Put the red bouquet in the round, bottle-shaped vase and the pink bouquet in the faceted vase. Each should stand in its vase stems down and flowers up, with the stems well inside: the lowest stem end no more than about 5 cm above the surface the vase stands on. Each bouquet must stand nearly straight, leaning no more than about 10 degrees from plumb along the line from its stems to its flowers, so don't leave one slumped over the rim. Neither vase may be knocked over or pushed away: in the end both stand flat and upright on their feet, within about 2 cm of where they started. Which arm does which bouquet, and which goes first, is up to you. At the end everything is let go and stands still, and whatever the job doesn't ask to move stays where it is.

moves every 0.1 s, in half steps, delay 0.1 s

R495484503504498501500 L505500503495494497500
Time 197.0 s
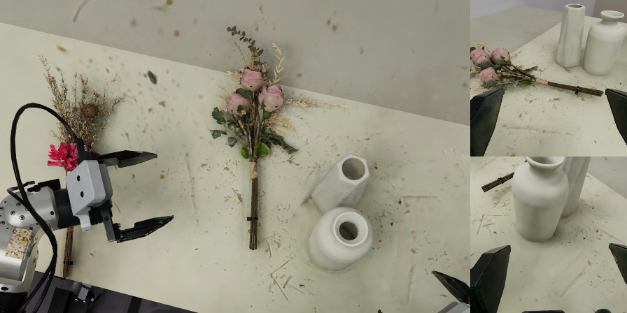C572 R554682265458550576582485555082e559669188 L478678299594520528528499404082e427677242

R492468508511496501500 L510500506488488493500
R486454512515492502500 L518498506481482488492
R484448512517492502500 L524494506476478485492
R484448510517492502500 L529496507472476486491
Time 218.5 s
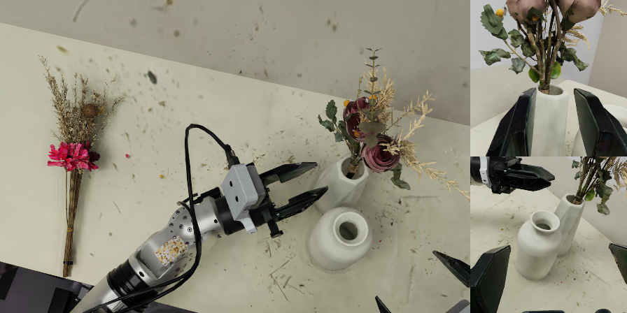C572 R549666269450535579578477559082e561669192 L528670300592482534533488406030e453685253

L492500502
L495502503
L495502503
L495502503
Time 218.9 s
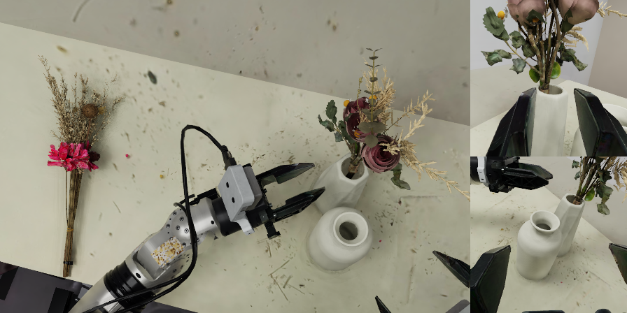C572 R549666269450535579578477559082e561669192 L528670300592481534533488406030e453685253

L495502503
L497502503
hold
hold
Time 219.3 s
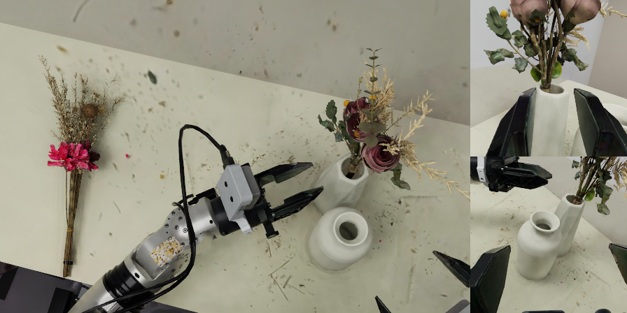C572 R549666269450535579578477559082e561669192 L527670300592482535533487406030e451685253

hold
L483502508498494507505
L466504514493488514505
L445502518489484523500
L433498519486480526500
L451496512490486519500
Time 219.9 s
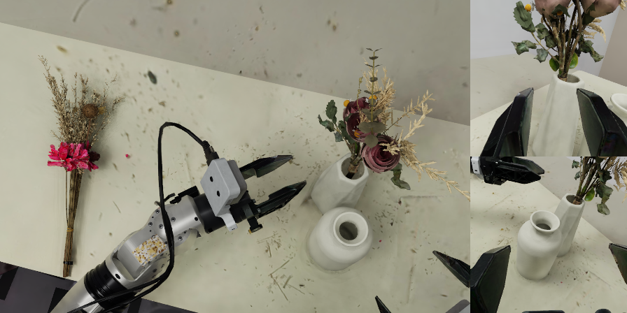C572 R549666269450535579578477559082e561669192 L518672304589496545544487411034e446683253

L451496510488486517500
L438500515486484520500
L438502515488484519500
L437502511486484520500
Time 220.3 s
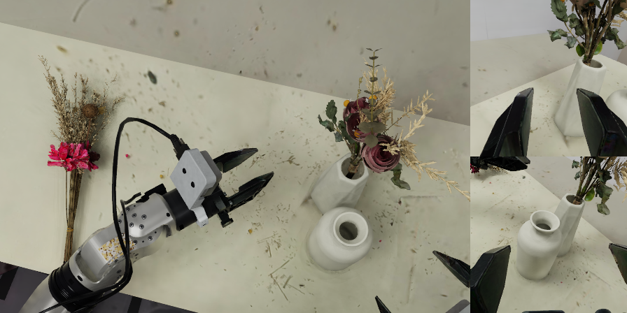C572 R549666269450535579578477559082e561669192 L508672306585510552553487416034e438679253

L428502516487482522500
L429504513486482520500
L429504511486482518500
L422504511486480520500
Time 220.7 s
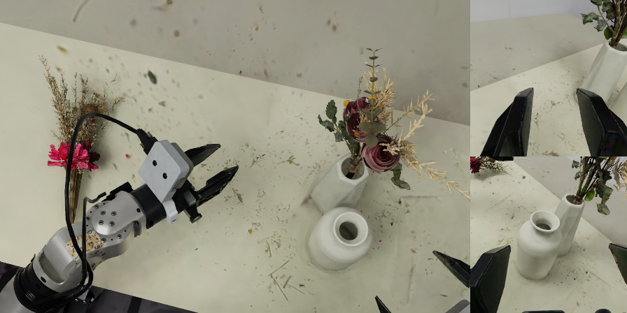C572 R549666269450535579578477559082e561669192 L497673308577525559563487423034e432674252

L424504510488480519500
L423504507486480520500
L419506506486478520500
L420506503486478518500
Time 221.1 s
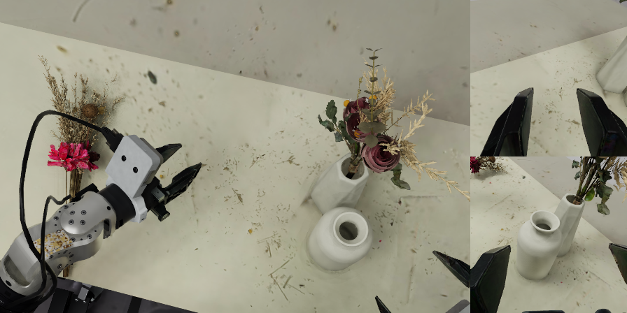C572 R549666269450535579578477559082e561669192 L485675309567538564572490431034e427670250

L422508501486476518500
L418508500486476520500
L424506500488478517500
L423510496486476518500
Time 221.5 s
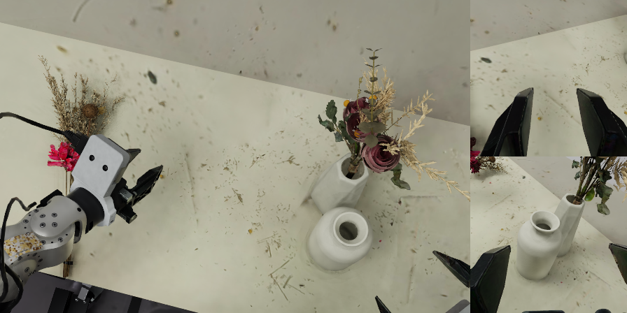C572 R549666269450535579578477559082e561669192 L470677308551553568581495442034e422665247

L416514494484472520500
L431512494488478517500
L431516494486476518500
L429522495482472521500
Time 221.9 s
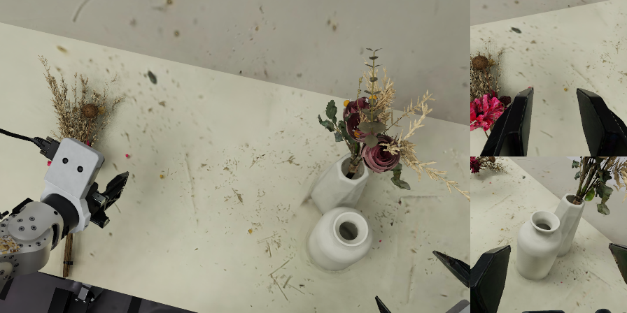C572 R549666269450535579578477559082e561669192 L460680307538562568588500452034e419662245

L441520496485476516500
L450524498484478512500
L454530497484478512500
L456532498484478512500
